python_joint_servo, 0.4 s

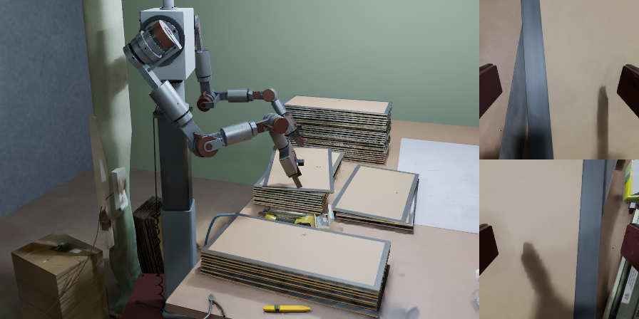R joints 125 -92 -117 -67 10 72 31, 543 -118 141, 42 14 -90, -4 -98 -17, 84. L joints -96 -83 100 -89 -19 58 3, 592 408 133, 54 -25 -80, -22 -96 16, 84. Torso joints 420. Base. Camera 373 -2032 925, -4 94 -34, 100 4 0
right.servo_j([2.177, -1.599, -2.047, -1.164, 0.183, 1.264, 0.537])
right.gripper.move(0.084)
left.servo_j([-1.674, -1.446, 1.738, -1.550, -0.331, 1.020, 0.059])
left.gripper.move(0.084)
torso.move(0.420)
base.move(0.000, 0.000, 0.000)

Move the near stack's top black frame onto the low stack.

right.servo_j([2.172, -1.599, -2.053, -1.126, 0.183, 1.222, 0.536])
left.servo_j([-1.675, -1.451, 1.739, -1.505, -0.335, 0.980, 0.074])
base.move(0.000, 0.000, 0.001)
